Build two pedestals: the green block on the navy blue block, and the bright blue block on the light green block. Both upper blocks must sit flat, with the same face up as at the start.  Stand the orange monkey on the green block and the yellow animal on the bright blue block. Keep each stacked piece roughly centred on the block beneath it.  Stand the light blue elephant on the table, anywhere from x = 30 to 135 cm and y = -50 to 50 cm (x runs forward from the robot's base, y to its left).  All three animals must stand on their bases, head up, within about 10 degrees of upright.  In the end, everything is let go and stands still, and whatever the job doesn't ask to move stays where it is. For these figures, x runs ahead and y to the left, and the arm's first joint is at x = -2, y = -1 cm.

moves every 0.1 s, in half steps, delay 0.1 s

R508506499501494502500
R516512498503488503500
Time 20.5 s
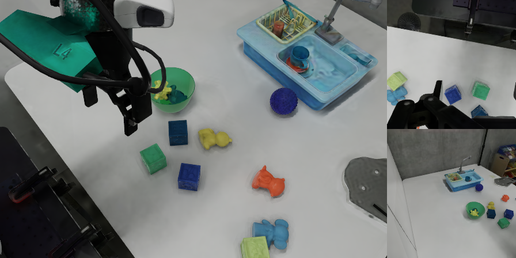C558 R467605319489597478423505564088e380501270

R536530494507474506500
R556546490510462509500
R582568484513448512500
R600584481517438515500
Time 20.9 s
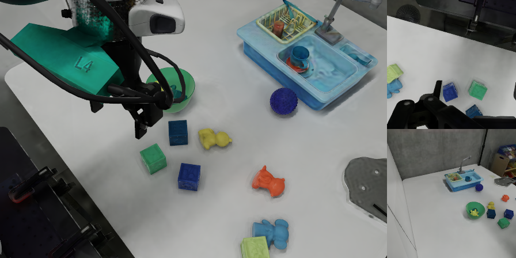C558 R471608319489597481416501554088e383501272

R616596478515436515500
R628600480515436515500
R638604485515438515500
R644608487515440515500
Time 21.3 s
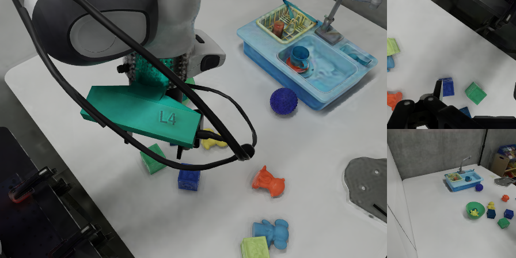C558 R484622314488598485403492525088e397501279

R648612487514442514500
R652614486512444514500
R653616483512446513500
R654616485513446512500
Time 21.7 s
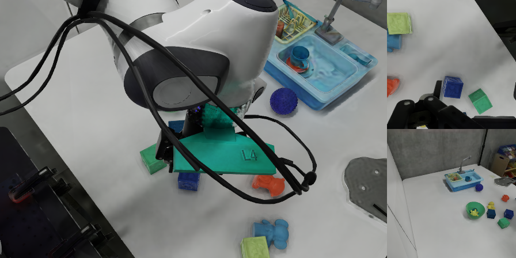C558 R502638311484598489401484496088e416507290

R654618485513446512500
R653620487516446513500
R651620490516444513500
R650622491517444515500
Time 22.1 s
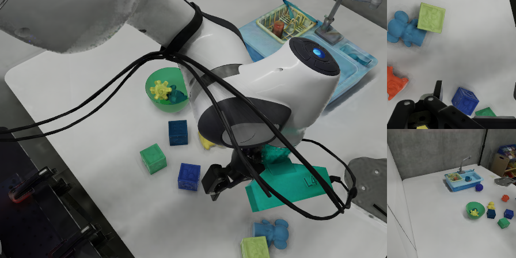C558 R521654306482598490407479469088e437521297

R644620493518442517500
R640620493520440518500
R630614495521438520500
R623612493523436519500
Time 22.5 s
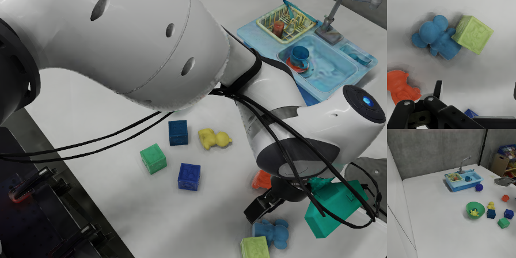C558 R539671303478597491422476442088e454540297

R606598496520438518500
R591586495519440514500
R572572497515448511500
R555562497513456510500
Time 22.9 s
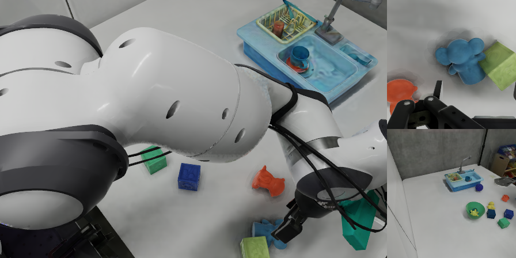C558 R551685302472596492445477420088e465563293

R540548499509470507500
R530538499508480503500
R523522499504488500500
R517508500504492500500
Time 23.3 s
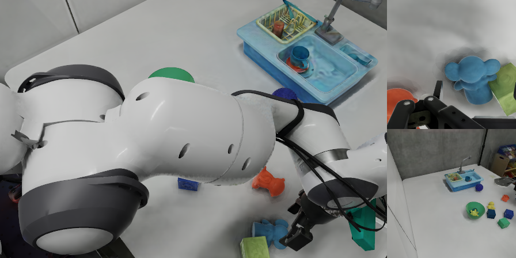C558 R554693301469595492458479412088e467578292

R513498501503494501500
R512494502503494501500
R511494500
R509496501
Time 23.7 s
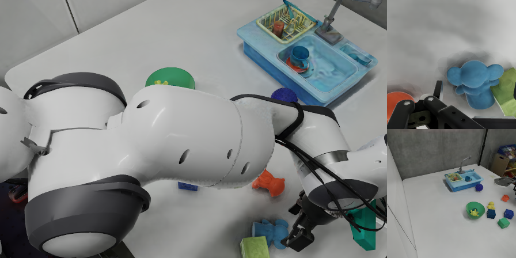C558 R555694301470595491459479411088e467581292

R508498499
R506500500
R504500500
hold
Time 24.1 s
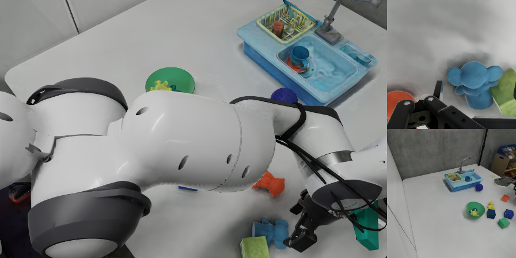C558 R556694301469595492461480410088e467583291

hold
hold
hold
hold
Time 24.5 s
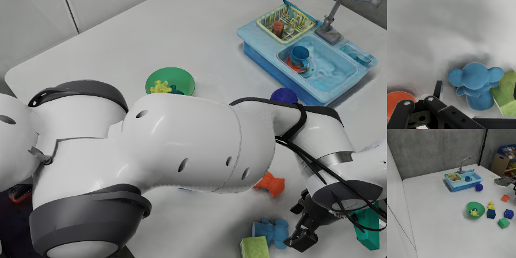C558 R557694301470595492461480410088e467584291

hold
R491512499
R484526498501502502500
R477542496503504501500
R472554496504506500500
R474558495504506498500
R477554496504504498500
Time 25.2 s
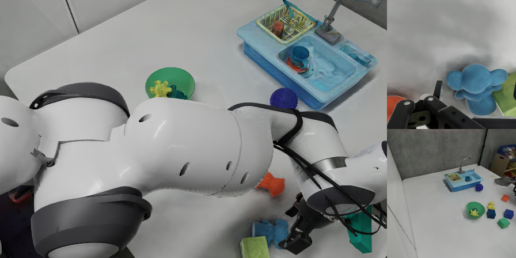C558 R554699301468594492461479410088e467585291

R487534501
R497516503
R504504505
R506500504
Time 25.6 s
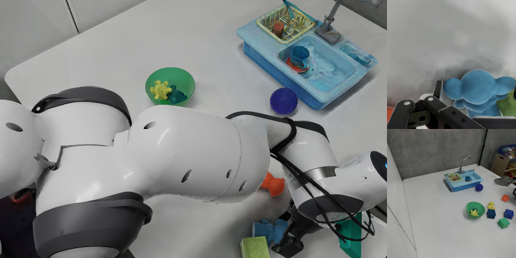C558 R552704300467594493461479410088e467586291

R505500502
R505500502
R505500502
R505500502
R503500503502502495460
R499500503501502497460
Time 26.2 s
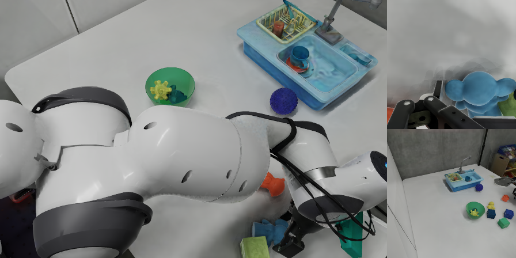C558 R553704300469595493460480410086e467586291

R494500502500502500460
R493500503501502502460
R492500501501502502460
R492500501501502502460
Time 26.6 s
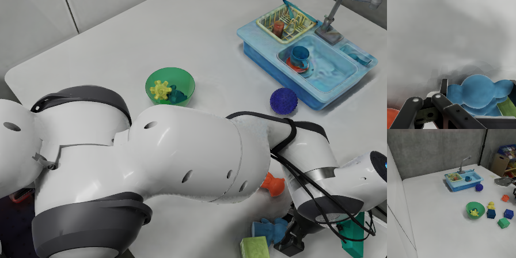C558 R553704300470595494460481410076e467586290

R492502501501502502460
R493502503
R494502502
R496500502
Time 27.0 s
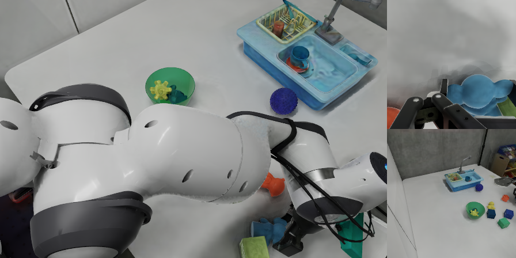C558 R553704300469595494459482411076e467585290

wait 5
R503484507
R509466516
R498436516
R490406513497498503490
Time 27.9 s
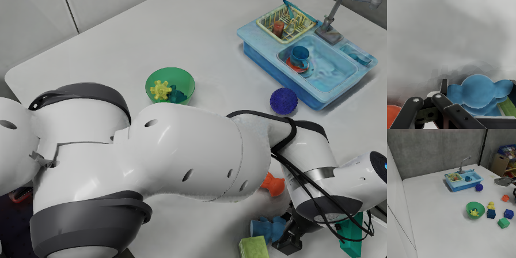C558 R552703302469595495459482411075e467583291

R475366512495500498490
R462338513493502492490
R436336524485508480490
R437374515486506482490
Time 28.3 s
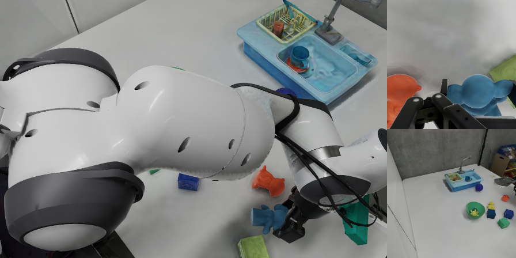C558 R551689306471596495457482411075e466568292

R405388517480510478490
R379412515473514470490
R371412522466518458490
R357410535463518452490
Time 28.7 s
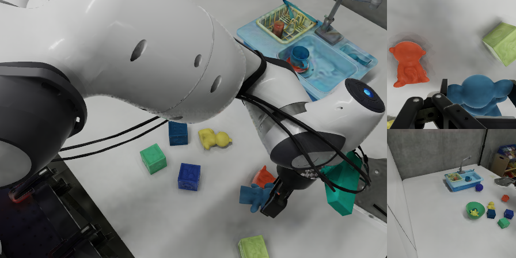C558 R541673313481598489449481416075e455543297

R347410543465520452490
R345418550469520450490
R353424552471520449490
R360434555475518450490
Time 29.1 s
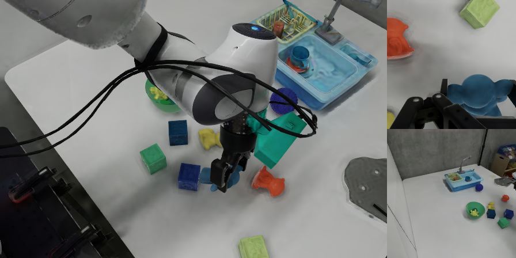C558 R518664321500595470436477427075e436523306

R368442558475518450490
R375452564477518449490
R380458566475518450490
R385464567475518450490
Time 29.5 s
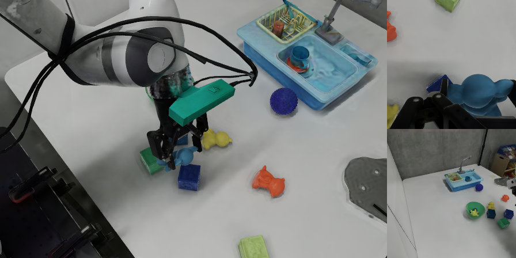C558 R493660331517588456424483437075e419514312

R390470569473520450490
R394478574473520449490
R398488578472520447490
R403504585468520444490
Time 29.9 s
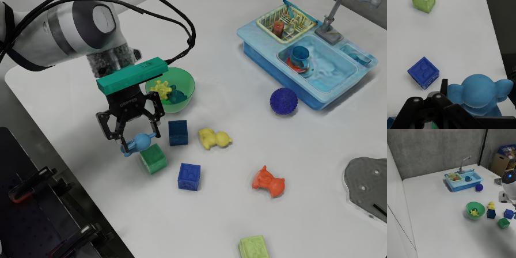C558 R469658339529576441415492447075e407514319

R408520592468520442490
R414542596465524441490
R417558599464526439490
R431576595462528438490
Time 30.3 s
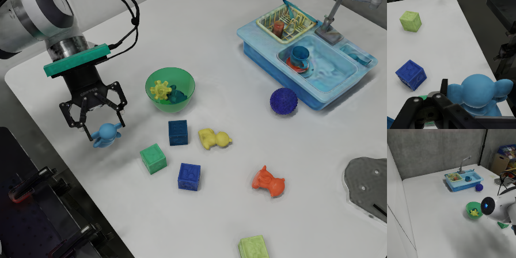C558 R449659347539556427410507457075e398523333

R442588591461528436490
R462602580467524445490
R474614573472520453490
R491610562482514466490
